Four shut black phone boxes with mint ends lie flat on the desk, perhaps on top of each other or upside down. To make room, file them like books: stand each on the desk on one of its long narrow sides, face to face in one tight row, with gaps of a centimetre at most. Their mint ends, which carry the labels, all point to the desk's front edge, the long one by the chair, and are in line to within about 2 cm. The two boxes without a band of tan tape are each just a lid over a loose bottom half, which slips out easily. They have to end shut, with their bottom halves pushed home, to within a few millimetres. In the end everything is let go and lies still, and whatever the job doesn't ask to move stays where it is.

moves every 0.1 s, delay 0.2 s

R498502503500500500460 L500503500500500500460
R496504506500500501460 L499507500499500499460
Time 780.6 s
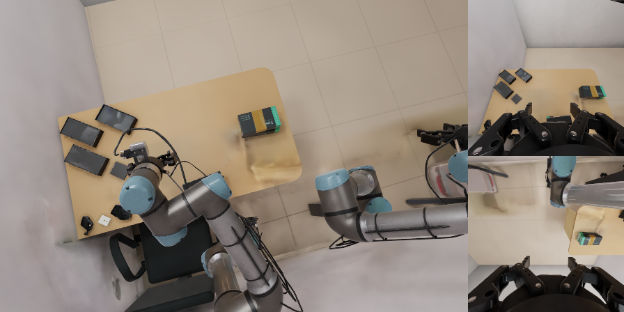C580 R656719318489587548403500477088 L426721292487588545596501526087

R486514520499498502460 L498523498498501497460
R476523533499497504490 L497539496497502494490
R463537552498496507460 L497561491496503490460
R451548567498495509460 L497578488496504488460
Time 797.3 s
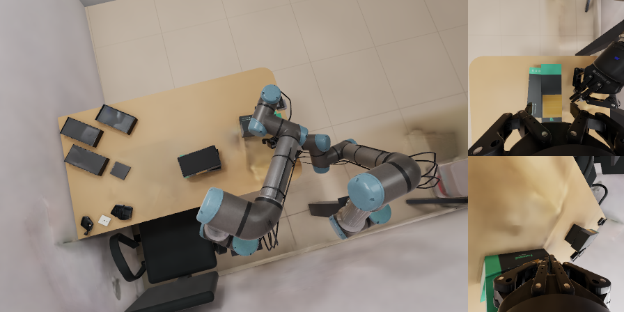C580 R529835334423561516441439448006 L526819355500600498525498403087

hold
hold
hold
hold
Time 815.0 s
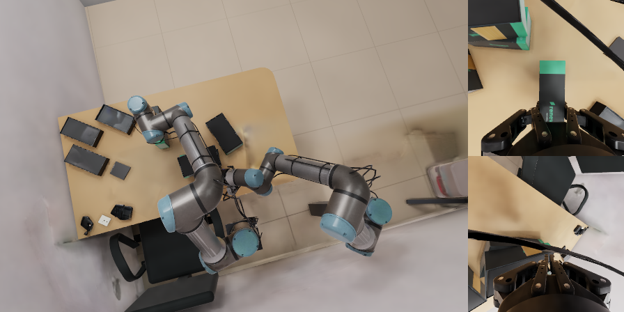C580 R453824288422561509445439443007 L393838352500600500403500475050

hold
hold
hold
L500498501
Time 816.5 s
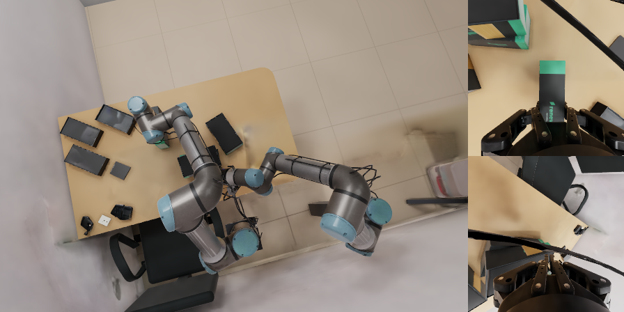C580 R453824288422561509445439443007 L393839352500600500403500475050

L501500499499500500508
L501495499
L501481500
L500467500
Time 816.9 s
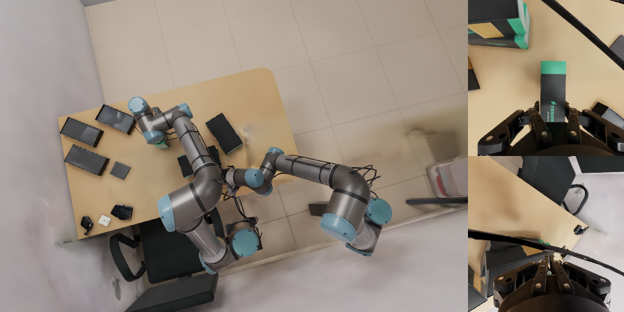C580 R453824288422561509445439443007 L393840351500600500403500475058

L501465500500501500529
L503467499500502500529
L514476491498510498529
L525483483495519497529
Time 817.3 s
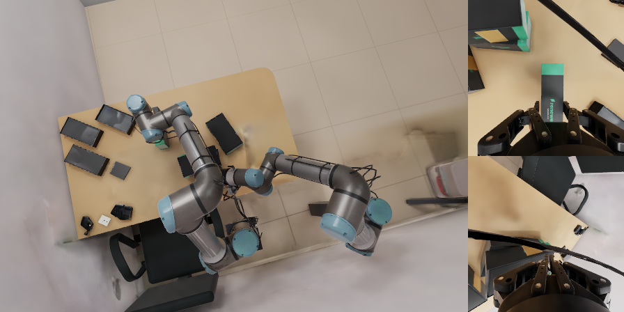C580 R453824288422561509445439443007 L393834351500600499403500475058

L543488471492533494522
L558491459488545492508
L571492450487554489500
L578492445486560486500
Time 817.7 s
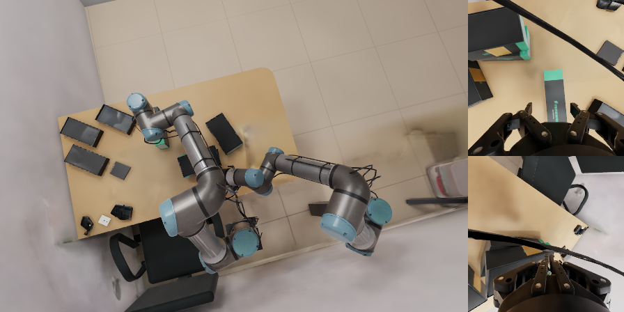C580 R453824288422561509445439443007 L400830347503600495400502493087

L583492441487563483500
L584491440487565480500
L585491439488564477500
L585491439489564475500
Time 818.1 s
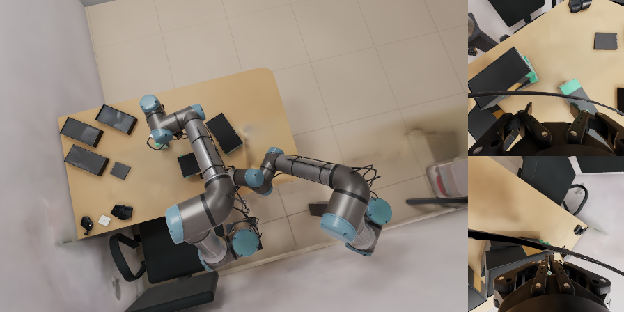C580 R453824288422561509445439443007 L418828333508598480410515541087

L578492444490557475500
L570493450492551476500
L553495462494538481500
L538496473496527486500
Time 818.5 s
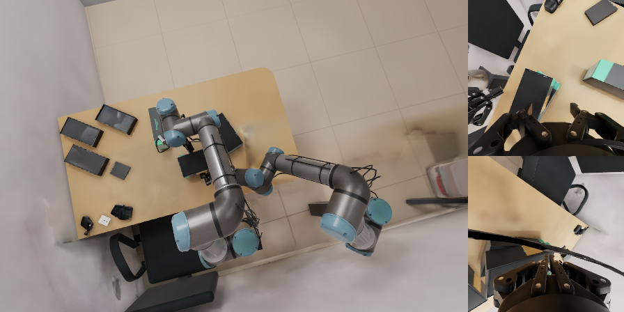C580 R453824288422561509445439443007 L437826319513593465446536576087

L523498483497516491500
L513498490499509495500
L507499495499505498500
L503499497
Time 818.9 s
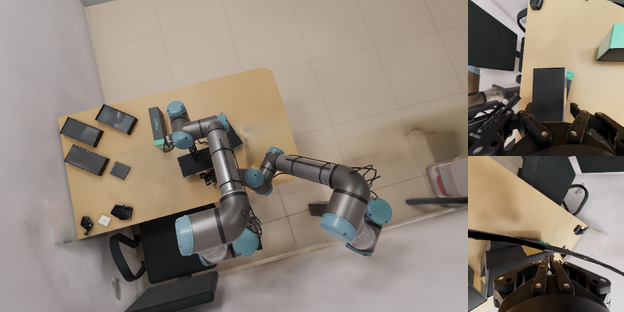C580 R453824288422561509445439443007 L446825313515590459468543584087

L502500499
hold
hold
hold
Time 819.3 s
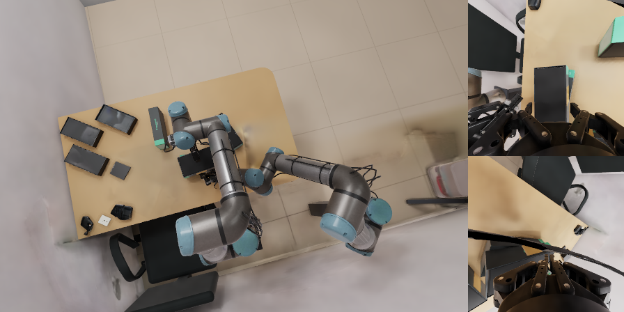C580 R453824288421561509446439443007 L447825312514590458470544585087

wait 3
R500504500 L500503500
R501507500 L500507500
R501519500 L500520500
R501532499 L500534500500499500500
R501538500 L501541500
R501540500 L501543499
R499532505 L503534494
R497523510 L504524490
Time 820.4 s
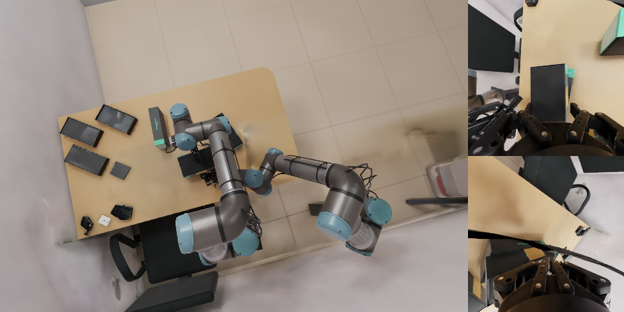C580 R453831288421561509446439443007 L447833312514590459470544585087

R497514512 L505514488
R496507513 L505508488
R497504510 L504503492
R498502507 L503501495
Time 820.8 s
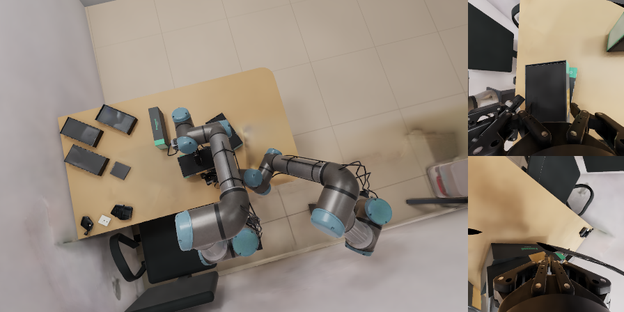C580 R452836290422561509445439443007 L447838309514590458470544584087

R499502504 L502501497
R500502503 L501500498
R500502503
R500502503
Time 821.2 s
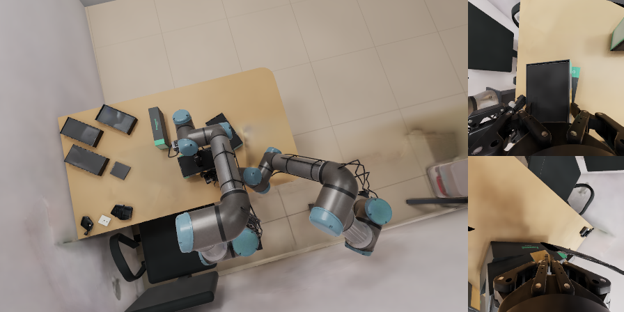C580 R452836291421561509446439443006 L448838308514590459469544585087

R500501504
R500501504
R500501504
R501501504
R501501504
R501501504
R501501504
R501501502 L501498497
R502501501 L502495496
L502488496
R502500501 L502483496
R499499507 L500476501
R496499515 L498471506
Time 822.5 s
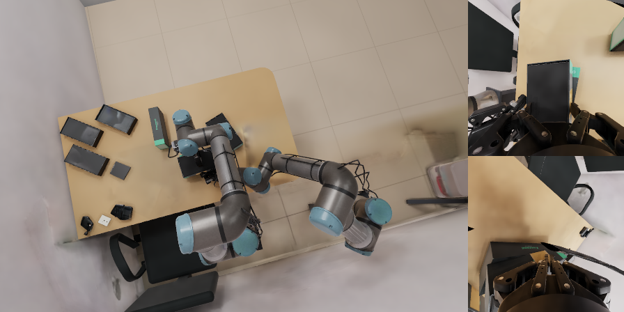C580 R452837290421561508446438443006 L448837308514590459469543585088

R493500522 L495468512
R491502529 L494467516
R490507532 L493470517
R490510532 L493474516
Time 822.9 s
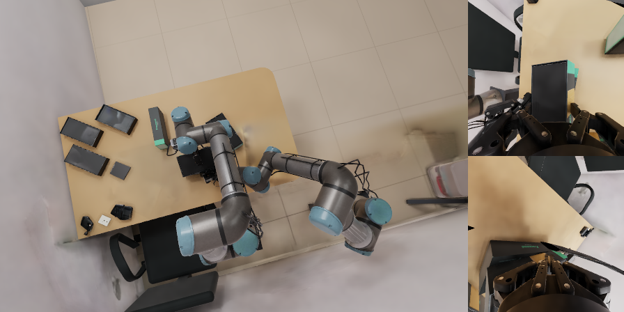C580 R451837293422561508446439443006 L447830310514590459469543585088

R492513525 L497477507
R495515518 L500480498
R498514509 L504482489
R500513504 L506483483
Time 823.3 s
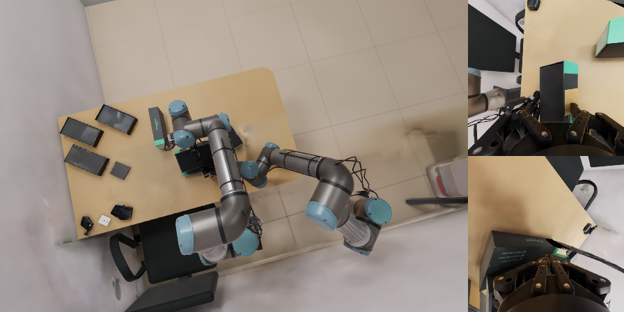C580 R449839299422561508446439443006 L446823314514590459469544585087

R504511496 L507487482501500500500
R507508488 L507490482
R510505479 L507493483502500500500
R513503471 L506495484503500501500
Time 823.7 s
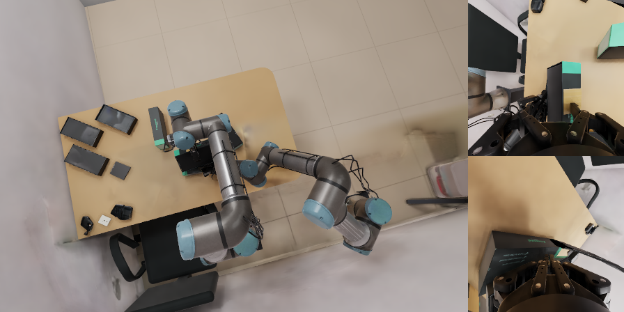C580 R449841299421561509446439443006 L447819310514590459469543585087

R513494466 L507497481506500502500
R514486465 L509498478508500503500
R513483468 L511499473509499503500
R512481472 L512501469510499504500
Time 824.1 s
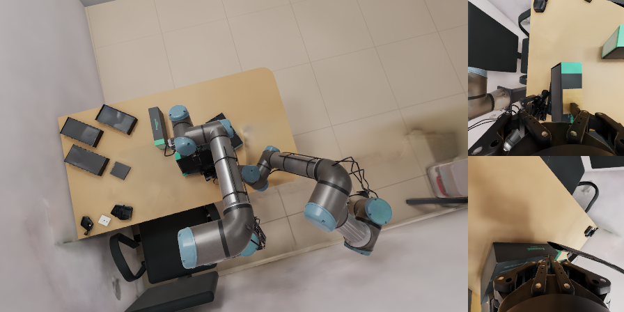C580 R451842293422561509445439443006 L449818306513592462469540586087

R509484478 L513503468512500504500
R507487483 L513504468513500505500
R505490488 L508501479513500505500
R504493490 L504498490512500505500
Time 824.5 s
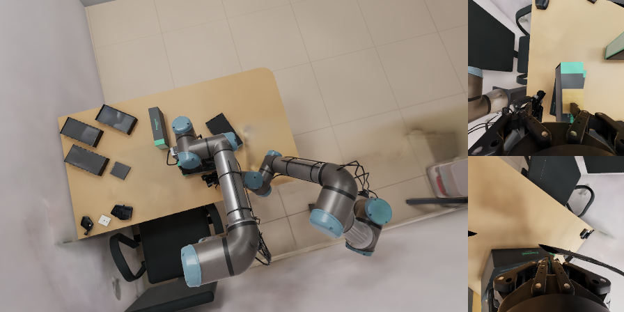C580 R454837286421561509445439443006 L452818298511595471468531589087

R503495493 L497497507515500506500
R503496495 L492498521518500507500
R502498496 L489501528520500508500
R501499498 L488505531521500508500
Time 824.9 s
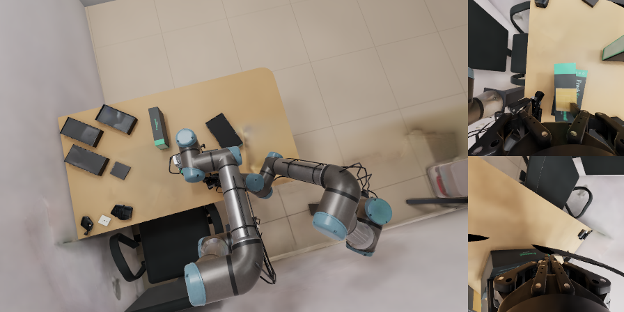C580 R454836284421561509445439443006 L452818297506598482467519592087

R501499498 L491505524516500506500
L494504516511500504500
L496502509506500502500
L498501505503500501500
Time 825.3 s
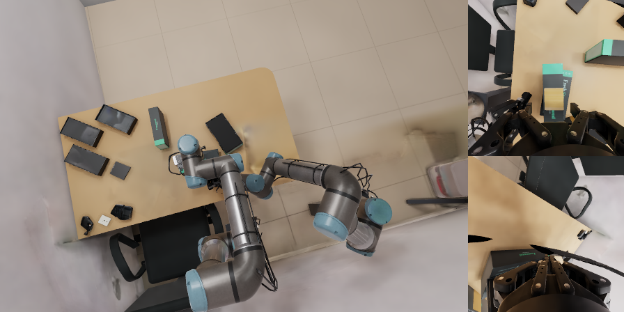C580 R455835284422561509445439443006 L450819303501600497466503594087

L499501502
hold
hold
hold
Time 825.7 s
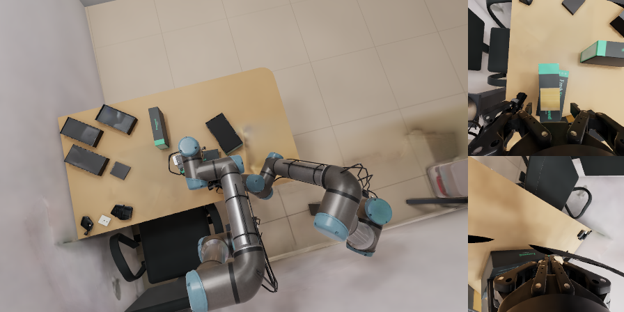C580 R455835283422561509445439443006 L449819304500600500466500594087

hold
hold
L500503500500497500488
L501507500500495500488
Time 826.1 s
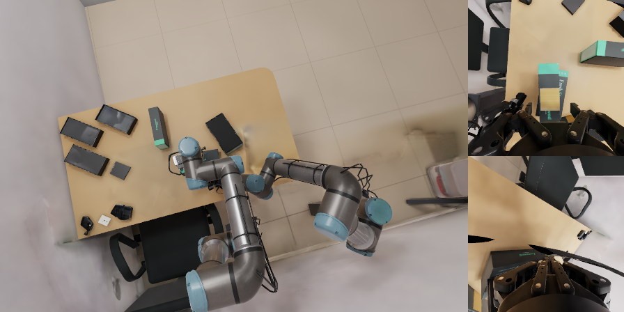C580 R455835283422561509445439443006 L449819305500600500466500594087

L501518500500495500488
L501528500500495500490
L501530500499497500493
L500528500
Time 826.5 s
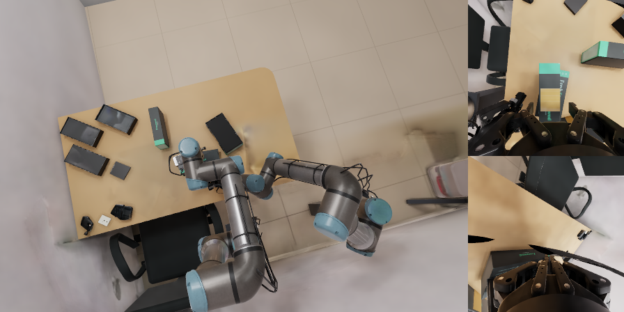C580 R455835283422561509445439443006 L449822304500600500463500593075

L500519500499499500460
L500512500500499500460
L500506500500500500460
L501502500
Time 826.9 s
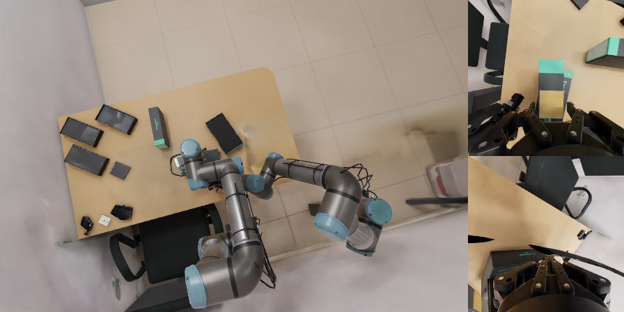C580 R455835283422561509445439443006 L449828304500600500462500592075

L501497500500500500460
L501493500500500500460
R496502504500503500494 L501483500500500500460
R492503508500507500514 L500473501500500500460
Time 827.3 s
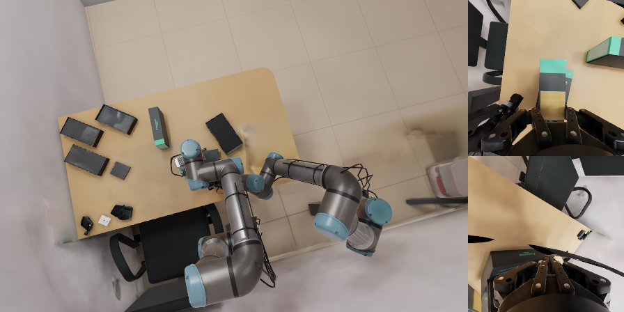C580 R455835283422561509445439443006 L449828304500600500462500592049

R485505514500513500500 L497475505500496500460
R480506518500517500500 L494480509500493500490
R483505515500515500505 L484487521500481500490
R488504511500511500495 L474493532500470500490
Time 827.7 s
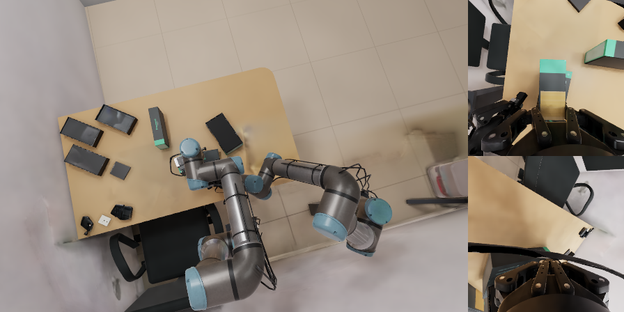C580 R453836286422561515442439447011 L449823305500600500460500592049

R493502506500506500486 L464496545500457500490
R497501503500503500486 L456498555500448500490
L451499561500442500490
L447500565500438500490
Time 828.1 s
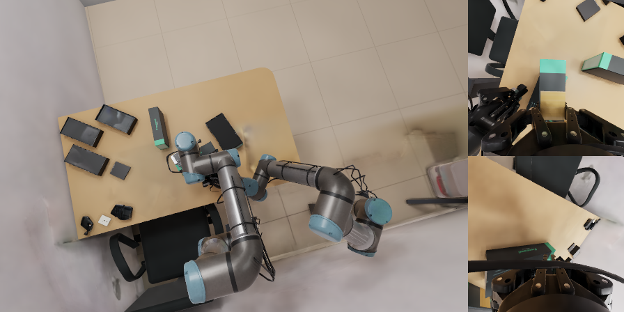C580 R450837289424561521437439452007 L443821313500600500438500578049

L446500567500437500490
L445500568500436500490
L445500568500437500490
L445500568501438500490
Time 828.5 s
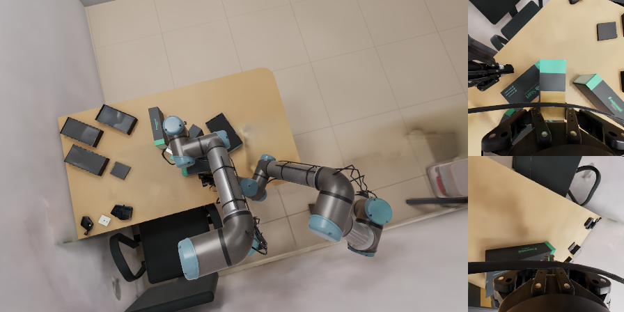C580 R450837289424561522437439452007 L431821329500600500407500537049

L446502566501448500490
L448503565501457500490
L456516555500471500490
L464528545500482500490
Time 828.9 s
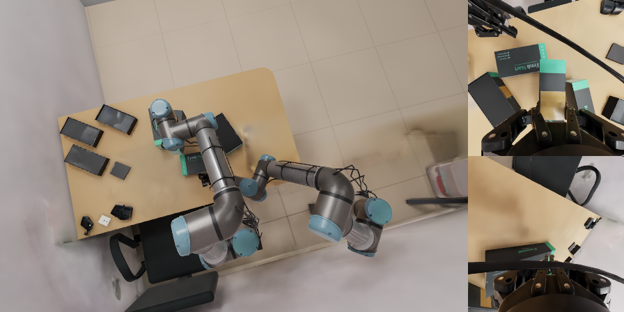C580 R450837289424561522437439452007 L418821345500600500401500490049

L475543530500490500490
L484553519500495500490
L491547511
L495539506
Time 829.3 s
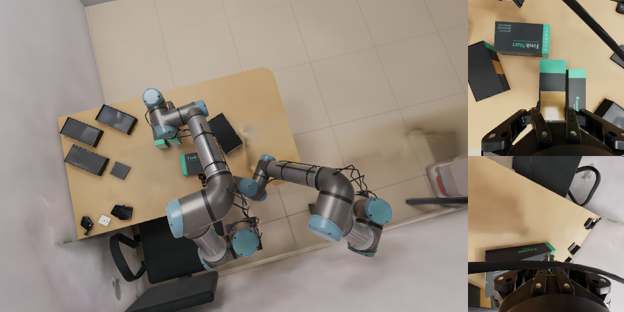C580 R450837289424561522437439452007 L411829355500600500403500475049

L498526502
L499516501
L500509500
L500505500
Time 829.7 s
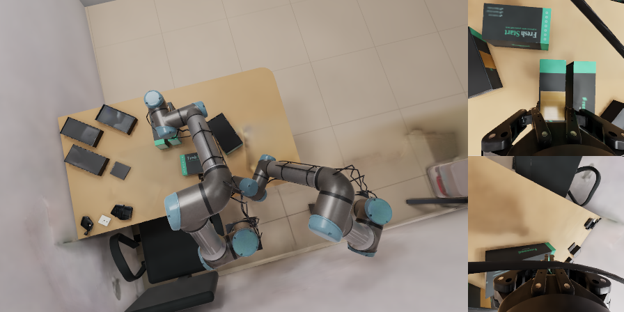C580 R450837289424561522437439452007 L409837357500600500403500475049

L500502500
hold
hold
hold
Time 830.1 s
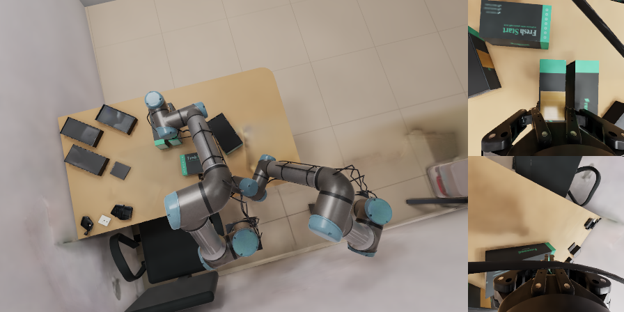C580 R450837289424561522437439452007 L409838357500600500403500475049

hold
R500500500 L500502500
R500500499 L500504500
L500505500
L500507500
L500506500500500500514
L500505500500500500508
L500504500500500500508
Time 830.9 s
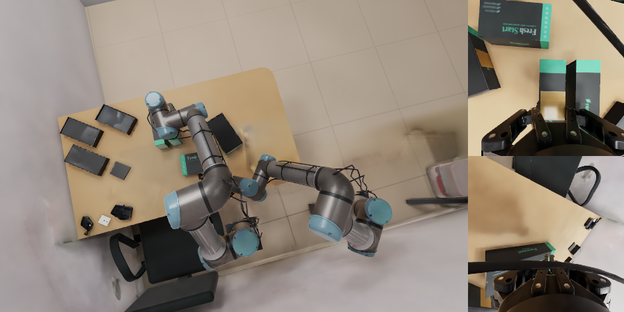C580 R450837289424561522437439452007 L409840357500600500403500474049

L500502500500500500508
L500497500500500500508
L500493500
L500479500
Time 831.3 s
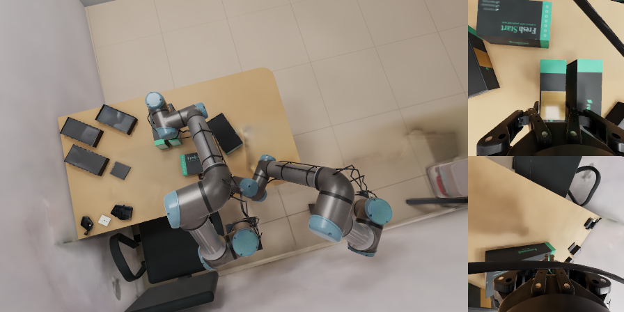C580 R450837289424561522437439452007 L409840357500600500403500474057

L500465500
L501463500500499500530
L503466499500498500530
L517477496497489499530
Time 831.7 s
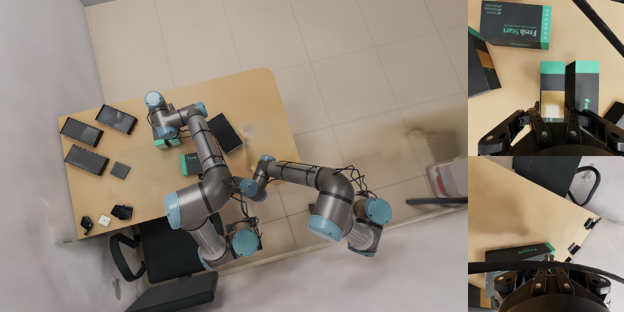C580 R450837289424561522437439452007 L409836357500600499403500474057

L530487493495481499530
L551496485490467500523
L567502478486455501508
L576506467483446503500
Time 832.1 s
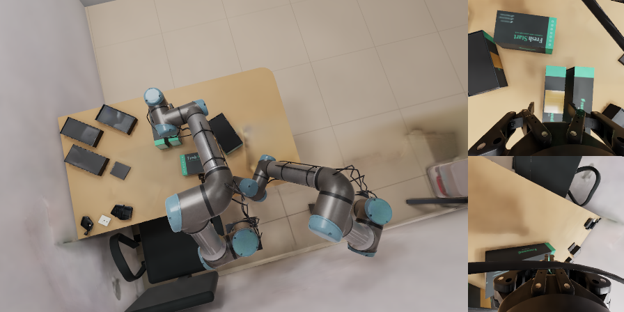C580 R450837289424561522437439452007 L414831355501600497407500464087

L579508459481440505500
L572509447479437508500
L565509437478436510500
L553509425478436513500
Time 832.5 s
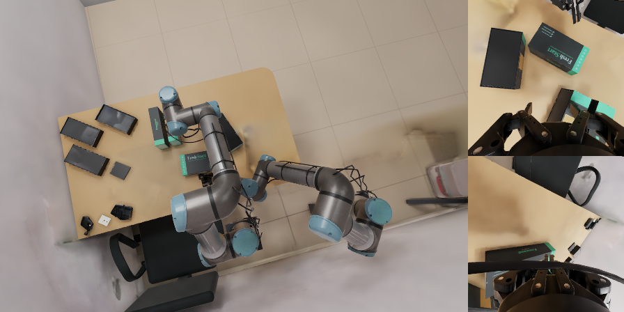C580 R450837289424561522437439452007 L432833347503598483432490427087

L543509416477437515500
L532508417479443516500
L524507420480449516500
L516505438485462513500
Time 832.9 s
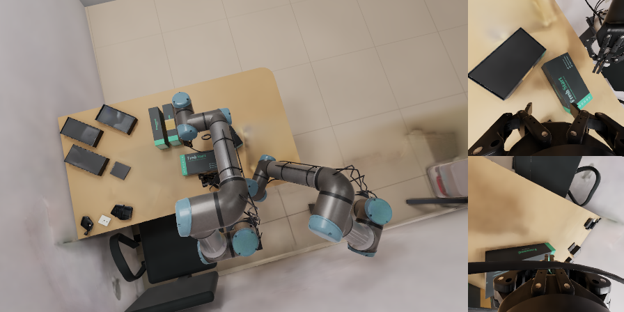C580 R450837289424561522437439452007 L443836329506594467480469407087

L511503455489473510500
L506501472493484506500
L504500484496491504500
L502499492498496502500
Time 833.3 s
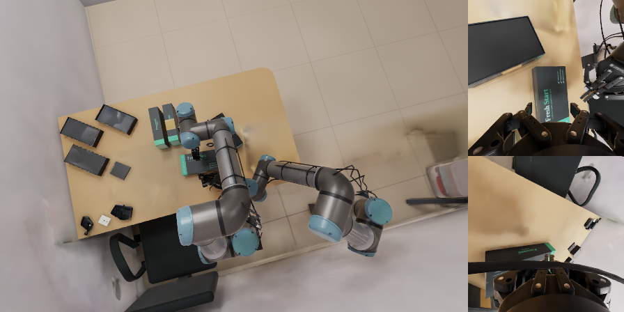C580 R450837289424561522437439452007 L447838314508590458512457410087

L501499496
L501499498
hold
hold
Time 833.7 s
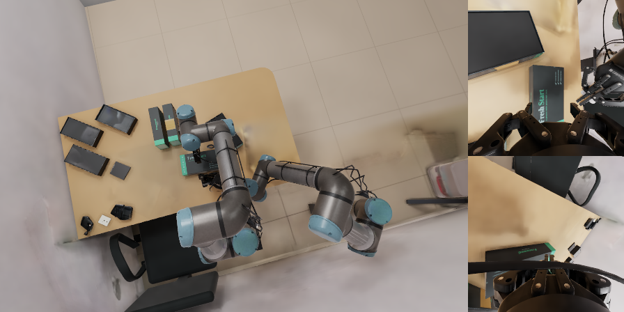C580 R450837289424561522437439452007 L447838312508590457516456412087

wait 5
R499503500 L499503500
R499506500 L499507500
R499519500 L500521500
R499531500 L500534500
R500537500 L500541500
R500539501 L500543499
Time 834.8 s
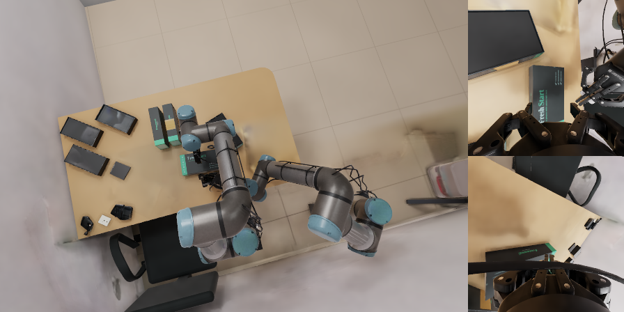C580 R450839289424561522437439452007 L447840312508590457516456412087

R499530505 L501534494
R498521510 L502524490
R497512512 L502515488
R497507512 L502508488
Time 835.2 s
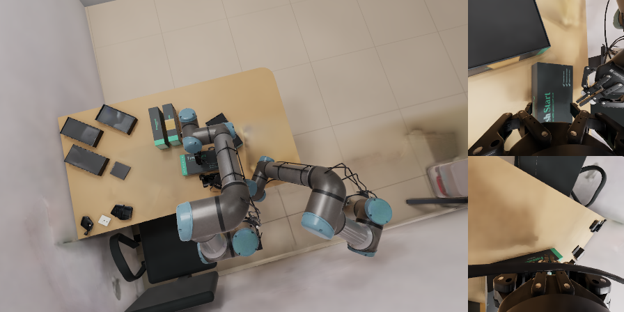C580 R449848289424561522437439452007 L448849312508590457516456412087

R498504508 L502502489
R499502505 L501496491
R500501501 L501489492
R500500499 L501483494
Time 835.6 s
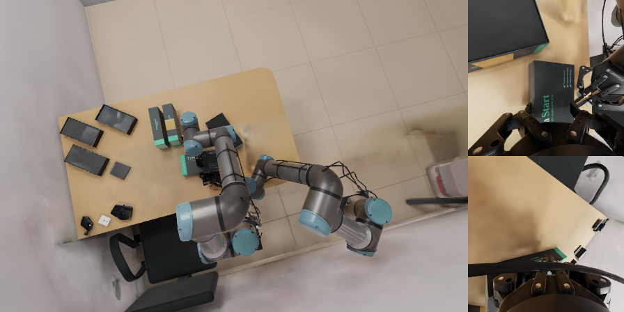C580 R449849292424561522437439452007 L448851309508590457516456412087

R500499502 L500477496
R500499505 L500472498
R499501510 L499470500
R498503514 L499469502
